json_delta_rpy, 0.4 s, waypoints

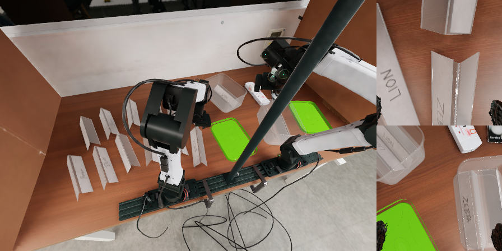R 241 -225 249, 47 -25 -85, -44 -90 3, 90. L 257 91 81, 12 3 -99, -19 -98 -6, 90. Camera -168 234 667, 59 -16 -79, -26 -96 0

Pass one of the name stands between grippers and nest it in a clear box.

{"right": {"position": {"x": -12.8, "y": 14.8, "z": 25.9}, "rotation": {"roll": -1.6, "pitch": -6.1, "yaw": -3.3}}, "left": {"position": {"x": 4.3, "y": -19.1, "z": -2.3}, "rotation": {"roll": -1.5, "pitch": 4.8, "yaw": 0.5}}}
